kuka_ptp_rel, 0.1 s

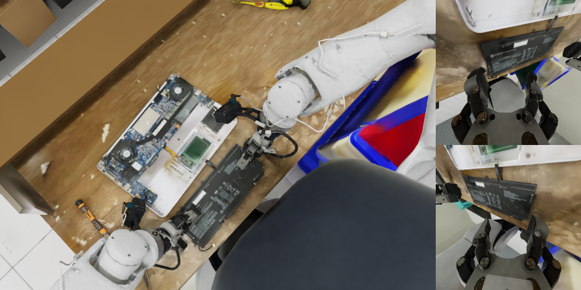R joints 32 -37 -66 -118 51 8 23, 270 -158 75, -4 52 -86, 8 -85 -52, 79. L joints -12 -51 47 -113 -73 16 -13, 255 68 61, -13 -52 -84, 18 -85 50, 79. Camera 206 14 1002, 15 -15 -98, -70 -71 0

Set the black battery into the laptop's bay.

R: PTP_REL {A1 -0.66, A2 -0.32, A3 0.16, A4 0.34, A5 -0.02, A6 -0.19, A7 -0.38}
R: GRIP(79.7)
L: GRIP(79.8)
